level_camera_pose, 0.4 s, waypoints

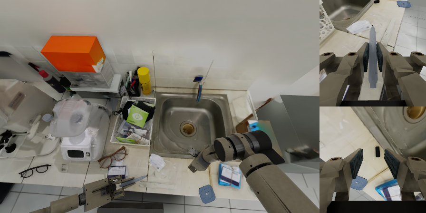R 154 660 64, 0 100 1, 69 -1 73, 38. L -135 671 -17, 75 61 26, 33 0 -94, 12. Camera 729, -1 88 47, 100 1 0
R539665266500600501569499573038 L466668246575561526533500406012

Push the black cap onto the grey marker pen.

R542665267500600501563499578038 L466668246575561526533500405003
